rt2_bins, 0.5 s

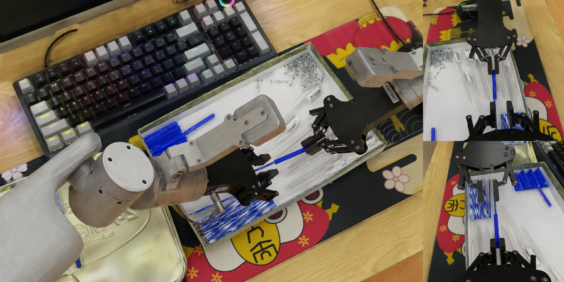R 388 -200 50, -1 86 -51, 100 0 0, 5. L 378 -117 71, 3 -77 -64, -100 -3 -1, 16. Camera 136 67 828, 37 -16 -91, -40 -91 0

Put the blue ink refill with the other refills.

0 127 131 127 130 127 130 255 128 129 128 128 128 128 197
